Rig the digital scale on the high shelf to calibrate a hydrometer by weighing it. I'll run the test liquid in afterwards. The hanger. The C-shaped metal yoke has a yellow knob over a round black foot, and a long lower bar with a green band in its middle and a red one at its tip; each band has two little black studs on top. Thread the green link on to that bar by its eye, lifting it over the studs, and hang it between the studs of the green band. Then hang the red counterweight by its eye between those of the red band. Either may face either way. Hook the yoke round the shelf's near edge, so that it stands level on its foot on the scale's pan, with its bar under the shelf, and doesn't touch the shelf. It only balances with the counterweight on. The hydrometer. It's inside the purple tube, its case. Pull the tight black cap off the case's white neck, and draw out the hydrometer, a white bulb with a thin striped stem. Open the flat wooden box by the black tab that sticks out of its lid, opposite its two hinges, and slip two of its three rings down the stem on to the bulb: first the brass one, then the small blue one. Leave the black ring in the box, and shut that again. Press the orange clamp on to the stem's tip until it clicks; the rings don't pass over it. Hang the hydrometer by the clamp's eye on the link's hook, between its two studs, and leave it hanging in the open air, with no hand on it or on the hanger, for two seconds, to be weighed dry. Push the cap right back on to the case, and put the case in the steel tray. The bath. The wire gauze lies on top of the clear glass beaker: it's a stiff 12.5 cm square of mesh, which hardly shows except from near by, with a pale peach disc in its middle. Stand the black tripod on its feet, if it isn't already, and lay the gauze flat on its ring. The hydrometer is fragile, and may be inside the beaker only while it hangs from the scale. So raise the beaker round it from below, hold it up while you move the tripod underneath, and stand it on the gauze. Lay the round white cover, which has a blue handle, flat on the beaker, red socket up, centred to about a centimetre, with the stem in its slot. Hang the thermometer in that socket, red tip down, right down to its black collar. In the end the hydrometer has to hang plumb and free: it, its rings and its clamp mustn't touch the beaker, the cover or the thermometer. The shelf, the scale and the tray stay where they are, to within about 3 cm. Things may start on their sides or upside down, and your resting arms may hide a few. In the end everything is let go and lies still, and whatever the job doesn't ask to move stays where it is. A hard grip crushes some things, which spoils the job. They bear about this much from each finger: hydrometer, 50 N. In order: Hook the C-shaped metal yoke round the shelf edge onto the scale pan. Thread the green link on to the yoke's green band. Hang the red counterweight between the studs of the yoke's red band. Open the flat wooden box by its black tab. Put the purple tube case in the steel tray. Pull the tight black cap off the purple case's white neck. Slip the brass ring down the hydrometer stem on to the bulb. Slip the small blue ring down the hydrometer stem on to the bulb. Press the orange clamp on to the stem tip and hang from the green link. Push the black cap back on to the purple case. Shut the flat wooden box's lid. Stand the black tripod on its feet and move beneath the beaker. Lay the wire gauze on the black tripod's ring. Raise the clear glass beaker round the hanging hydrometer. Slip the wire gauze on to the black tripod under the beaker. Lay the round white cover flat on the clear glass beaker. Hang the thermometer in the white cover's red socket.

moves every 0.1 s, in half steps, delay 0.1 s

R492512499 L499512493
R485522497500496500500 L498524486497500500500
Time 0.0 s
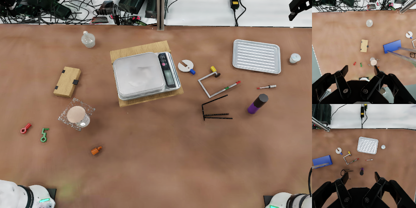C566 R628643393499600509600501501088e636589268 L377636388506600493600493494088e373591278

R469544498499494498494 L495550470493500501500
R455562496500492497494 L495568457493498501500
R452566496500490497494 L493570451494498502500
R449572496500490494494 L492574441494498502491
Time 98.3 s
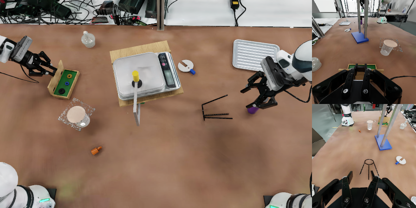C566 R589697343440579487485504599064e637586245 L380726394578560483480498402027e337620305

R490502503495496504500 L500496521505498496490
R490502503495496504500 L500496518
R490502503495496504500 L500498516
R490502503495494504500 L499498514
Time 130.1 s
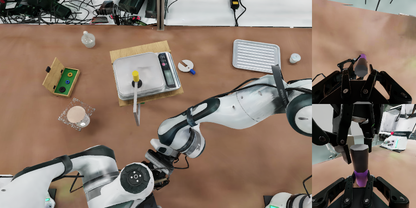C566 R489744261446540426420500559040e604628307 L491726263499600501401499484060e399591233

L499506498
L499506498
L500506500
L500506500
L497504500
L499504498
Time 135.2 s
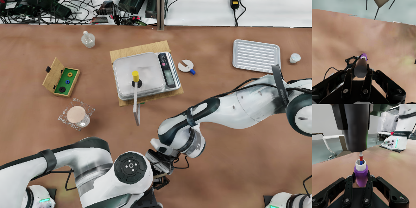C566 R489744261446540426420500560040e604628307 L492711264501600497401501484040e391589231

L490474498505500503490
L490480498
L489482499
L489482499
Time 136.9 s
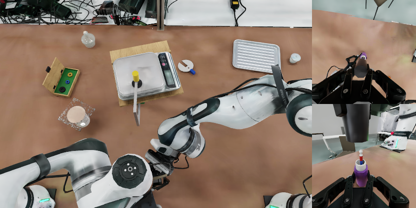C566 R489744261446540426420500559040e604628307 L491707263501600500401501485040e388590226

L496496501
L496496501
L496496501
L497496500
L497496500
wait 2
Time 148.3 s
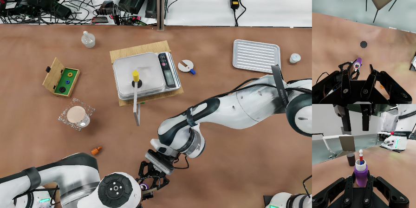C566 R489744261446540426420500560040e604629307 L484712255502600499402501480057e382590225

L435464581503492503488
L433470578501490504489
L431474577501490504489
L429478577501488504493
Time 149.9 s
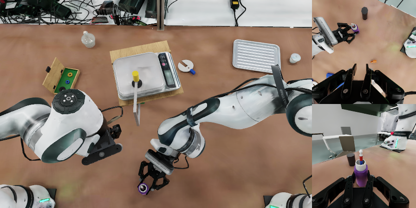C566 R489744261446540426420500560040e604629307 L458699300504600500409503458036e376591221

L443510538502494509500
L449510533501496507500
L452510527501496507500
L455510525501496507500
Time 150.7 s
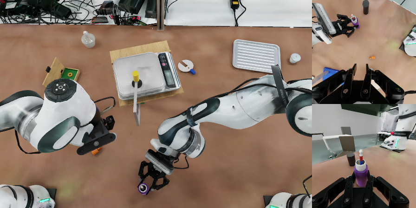C566 R489744261446540426420500560040e604629307 L453699307503600500411503454036e377590222

L468512514501500507500
L471512509501500507500
L472512508501500507500
L472512508501500507500
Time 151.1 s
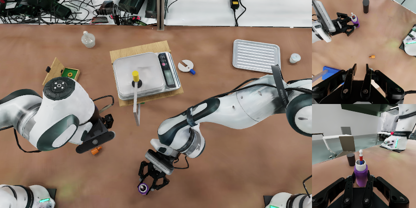C566 R489744261446540426420500560040e604629307 L451699308503600500412503453036e377590222

L472512508501500507500
L472512508501500507500
L472512508501500507500
L477512507
L484508503
L493504501
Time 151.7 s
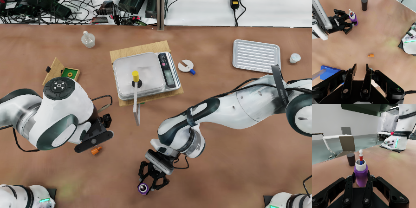C566 R489744261446540426420500560040e604629307 L449700309501600501412501453036e377590222

hold
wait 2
L481504524498496501500
L464506547498492501500
L448510568498486501500
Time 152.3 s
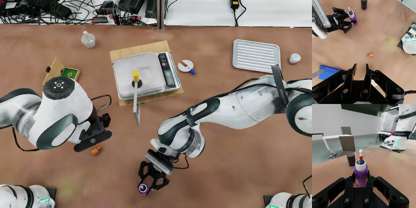C566 R489744261446540426420500560040e604629307 L448701310500600501412500452036e377590222

L460510555499488498500
L463516558497488497500
L464520560497486497500
L456524569497484497500
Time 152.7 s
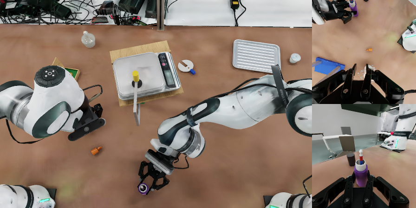C566 R489744261446540426420500560040e604629307 L439701319499600502416500446036e380590225

L469520556496488498500
L467522557496488498500
L467524563496486498500
L463522574497484497500
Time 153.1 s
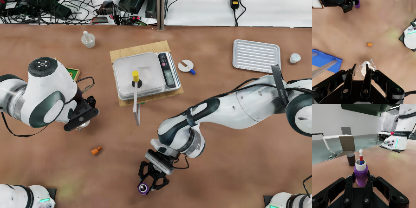C566 R489744261446540426420500560040e604629307 L432703327499600501419500441036e381588229

L474518559497486497500
L474520562497484497500
L472522566497484497500
L464526575497480497500
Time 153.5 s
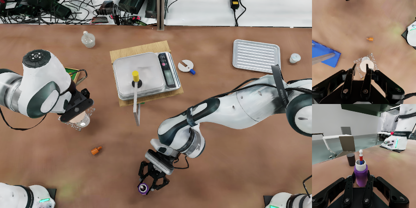C566 R489744261446540426420500560040e604629307 L425706336499600502424500435036e382587236

L458530583497478497500
L456534584496474498500
L459536585496474498500
L461538583496472498500
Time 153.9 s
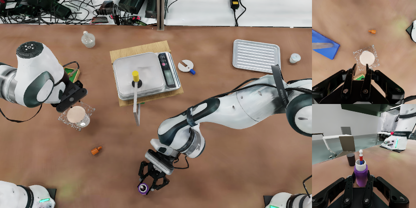C566 R489744261446540426420500560040e604629307 L417709345499600502429500430036e383586244

L461540586497472497500
L462540585497472497500
L459542585497472497500
L459544585497470497500
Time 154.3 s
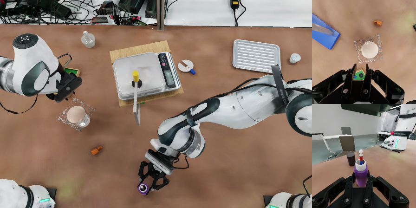C566 R489744261446540426420500560040e604629307 L409713355499600501437500422036e381586255

L461544583497470497500
L462546585497470497500
L462548585499468498500
L468544577499472498500
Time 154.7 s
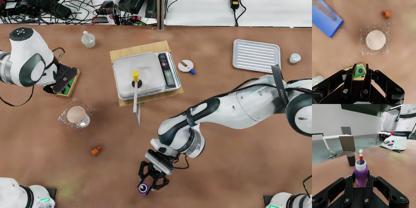C566 R489744261446540426420500560040e604629307 L399718367499600501448500414036e378588268

L470548578499470498500
L470548578499468498500
L478542566499472498500
L481542564499474498500
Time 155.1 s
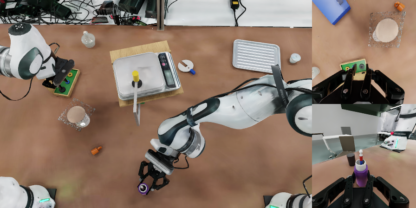C566 R489744261446540426420500560040e604629307 L393723375499600501458500409036e376591277

L484540558499476498500
L486536554499476498500
L493530541499482498500
L494528536499484498500
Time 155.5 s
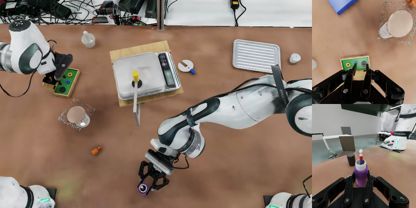C566 R489744261446540426420500560040e604629307 L389727383499600500468500405036e373594286

L496526532500484500500
L498524531500484500500
L498522528500486500500
L499522527500486500500
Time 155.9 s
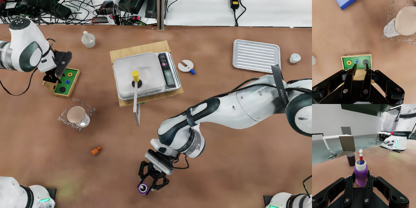C566 R489744261446540426420500560040e604629307 L387729386499600500473500404036e372596289

L499524527500486500500
L501522523500488500500
L503522521500490500500
L504520520500490500500
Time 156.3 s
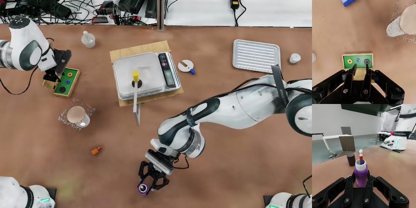C566 R489744261446540426420500560040e604629307 L386730388499600500476500403036e372597291

L504518517500490500500
L506518516500492500500
L506516513500492500500
L506516513500492500500
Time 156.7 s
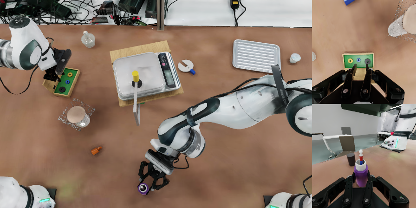C566 R489744261446540426420500560040e604629307 L385731389499600500478500402036e371598292

L508516512500494500500
L508516512500494500500
L508516512500494500500
L508516512500494500500
L508514512500494500500
L508514512500494500500
L508514509
L506512508
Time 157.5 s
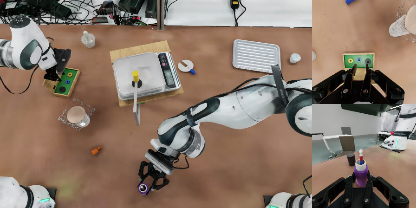C566 R489744261446540426420500560040e604629307 L385731390499600500479500402036e371598293

L506510508
L506508508
L506508508
L508508506
L507508505
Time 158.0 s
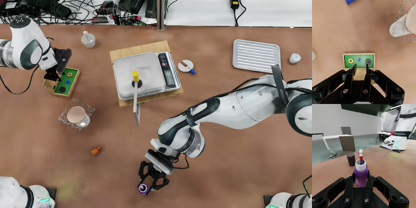C566 R489744261446540426420500560040e604629307 L385731390500600500479500402036e371598293

L507508505
L507508505
L507506505
L507506505
L507506505
L507506505
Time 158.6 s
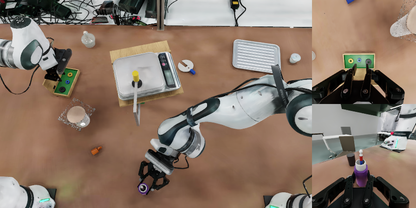C566 R489744261446540426420500560040e604629307 L385732390500600500480500402036e371599293

L505504503
L504504502
hold
hold
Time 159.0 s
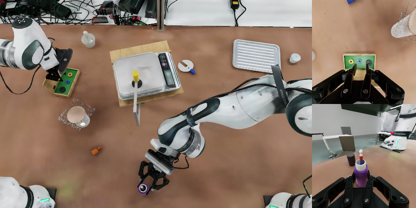C566 R489744261446540426420500560040e604629307 L386733391500600500481500402036e371599294

hold
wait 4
L501502507
L500506513
L502518530
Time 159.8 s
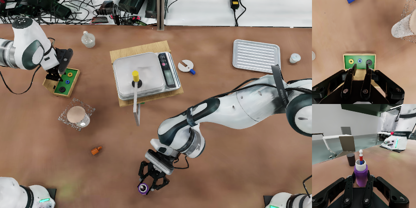C566 R489744261446540426420500560040e604629307 L386733391499600500481500402036e371599295

L502530546
L504542560
L504552570
L503542556
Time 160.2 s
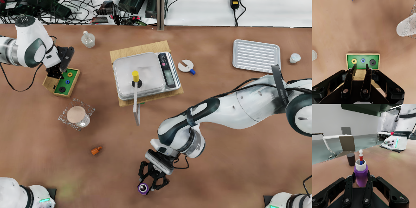C566 R489744261446540426420500560040e604629307 L386735397499600501481501402036e371602299

L503542550
L501538541
L502528530
L501528520
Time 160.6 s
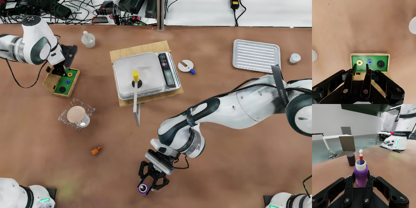C566 R489744261446540426420500560040e604629307 L386742404499600501481501402036e371609306

L500528513
L501522507
L500522506
L500520506
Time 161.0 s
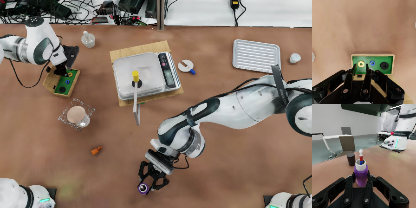C566 R489744261446540426420500560040e604629307 L386746406499600500481500402036e371612309

L500518503
L500518503
L500520503
L500514503
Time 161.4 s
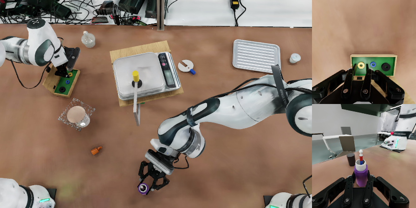C566 R489744261446540426420500560040e604629307 L386749406499600500481500402036e371613310

L500512503
L500508503
L500506503
L500504503
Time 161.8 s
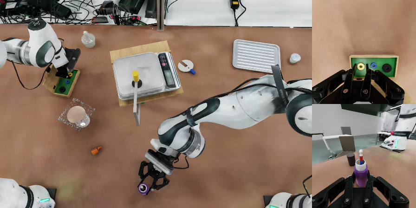C566 R489744261446540426420500560040e604629307 L386750406499600500481500402036e371614311

hold
hold
hold
L500500503500500500465
L501500502500500500465
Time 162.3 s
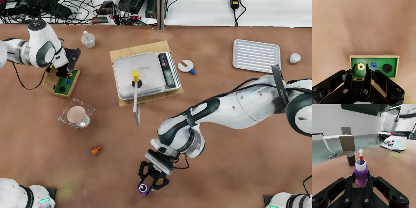C566 R489744261446540426420500560040e604629307 L386751406499600500481500402036e371614311

L501500502500500500465
L500500500500500500475
L500500500500500500475
L500500500500500500475
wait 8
L500496500
L500492500
L500470500
L502450499
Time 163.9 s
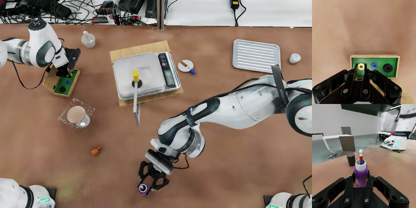C566 R489744261446540426420500560040e604629307 L386750406499600500481500402026e371614311

L500414494
L504380486
L516362463496508498490
L530358443495514497490
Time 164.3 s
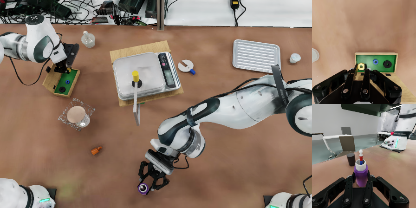C566 R489744261446540426420500560040e604629307 L386742409498600502480502402026e371611309

L543384418495520497490
L551414399493526495490
L550438389493528495490
L550454383492530494490
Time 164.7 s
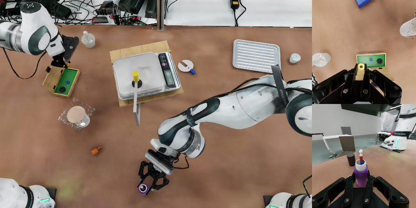C566 R489744261446540426420500560040e604629307 L392726404497600503473502404026e373603299

L548458383493530495490
L546458382495530494490
L530466406496524495490
L529466407496524495490
